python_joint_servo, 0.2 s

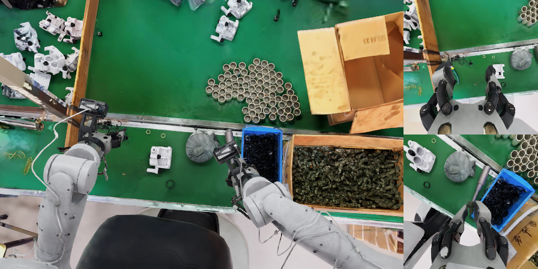R joints -50 -29 24 -131 -38 29 58, 320 -129 141, 39 30 -87, 61 -79 0, 14. L joints 96 -79 -88 -134 80 7 -80, 374 249 195, 61 -3 -79, -5 -100 0, 71. Camera 216 -45 1173, 18 3 -98, 15 -99 0
right.servo_j([-0.876, -0.512, 0.427, -2.286, -0.659, 0.504, 1.005])
right.gripper.move(0.014)
left.servo_j([1.671, -1.374, -1.534, -2.333, 1.392, 0.118, -1.404])
left.gripper.move(0.071)

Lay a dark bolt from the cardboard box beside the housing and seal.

right.servo_j([-0.861, -0.620, 0.367, -2.230, -0.723, 0.471, 1.021])
right.gripper.move(0.000)
left.gripper.move(0.072)
